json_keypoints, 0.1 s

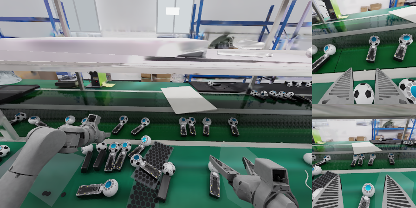R 212 -260 206, 93 -1 -38, -2 -100 -2, 119. L 445 339 106, 76 7 -64, -2 -99 -13, 64. Base. Camera -118 24 632, 87 1 -49, 2 -100 2
{"right": {"points": [100.8, -259.0, 250.7, 213.2, -190.4, 207.3, 210.8, -329.4, 204.1]}, "left": {"points": [353.7, 330.5, 182.8, 444.5, 297.3, 100.3, 445.8, 380.5, 110.8]}, "base": [0.0, 0.0, 0.000]}

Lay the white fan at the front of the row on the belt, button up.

{"right": {"points": [100.6, -259.0, 250.8, 213.0, -190.4, 207.4, 210.7, -329.4, 204.2]}, "left": {"points": [328.7, 334.1, 181.3, 420.4, 305.0, 97.9, 419.2, 388.9, 110.5]}, "base": [-0.1, 0.0, 0.000]}
